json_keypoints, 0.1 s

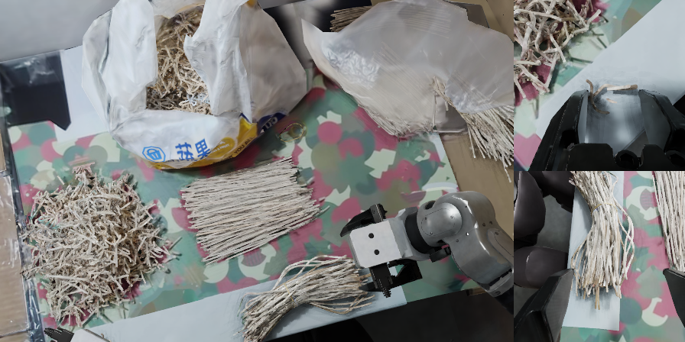R 170 -131 106, -5 59 -81, 100 8 0, 69. L 128 224 16, 45 -41 -79, -67 -74 1, 38. Camera 80 22 989, 26 -6 -97, -21 -98 0
{"right": {"points": [175.4, -201.2, 202.6, 125.3, -134.5, 105.6, 213.9, -127.1, 105.6]}, "left": {"points": [74.0, 273.4, 110.5, 109.1, 202.4, 15.9, 147.6, 245.4, 15.5]}}

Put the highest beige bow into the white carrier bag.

{"right": {"points": [175.4, -201.2, 202.5, 125.3, -134.5, 105.4, 213.8, -127.0, 105.5]}, "left": {"points": [75.6, 273.5, 122.9, 110.4, 202.2, 28.2, 149.5, 245.8, 27.9]}}
